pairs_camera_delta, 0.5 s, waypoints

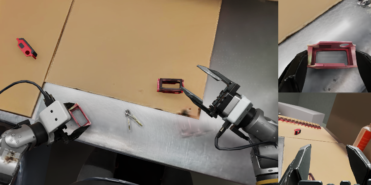R 110 -26 577, -80 -59 6, 59 -80 -12, 49. L -150 60 709, 63 -28 73, 58 79 -20, 60. Camera 721, 0 -23 -97

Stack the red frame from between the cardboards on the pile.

R: position x=+0 y=+0 z=+0 rotation rx=+0.0 ry=+0.1 rz=-0.1 grip=+1 | L: position x=+53 y=-28 z=-33 rotation rx=-20.0 ry=+24.0 rz=-3.6 grip=-11
